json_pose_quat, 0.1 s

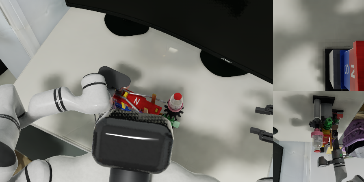R 214 -275 342, 25 91 -34, -97 25 -5, 46. L 273 100 43, 13 -5 -99, -34 -94 0, 22. Camera -44 -20 981, 42 5 -91, 13 -99 0
{"right": {"position": [0.214, -0.275, 0.342], "rotation": [0.467, -0.511, 0.638, 0.338], "gripper": 0.046}, "left": {"position": [0.273, 0.100, 0.043], "rotation": [0.012, 0.983, -0.172, 0.070], "gripper": 0.022}}

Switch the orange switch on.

{"right": {"rotation": [0.467, -0.510, 0.638, 0.338], "gripper": 0.047}, "left": {"position": [0.273, 0.101, 0.043], "rotation": [0.012, 0.982, -0.173, 0.070], "gripper": 0.024}}
